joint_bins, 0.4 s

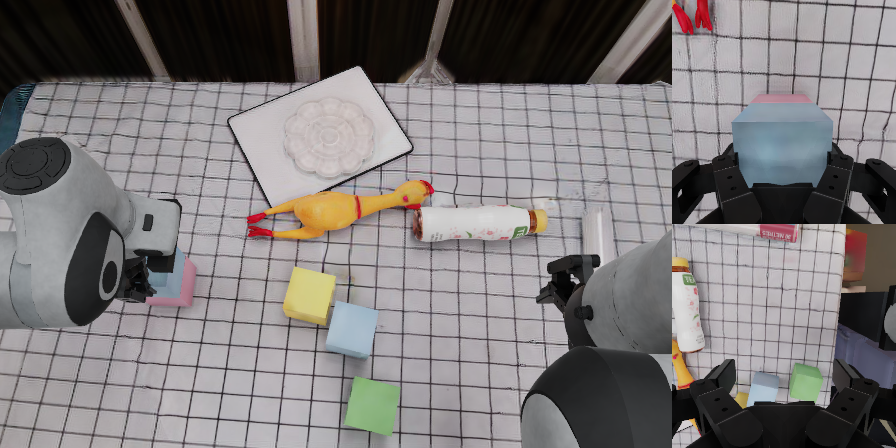R joints 1 -41 1 -153 0 112 44, 332 -238 327, 1 0 -100, -100 -4 -1, 85. L joints 3 3 1 -145 0 149 48, 456 276 123, 0 0 -100, -100 -1 0, 61. Camera 250 -5 857, 36 0 -93, 3 -100 1

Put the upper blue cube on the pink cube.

128 128 128 128 128 128 128 255 128 128 128 128 128 128 128 255
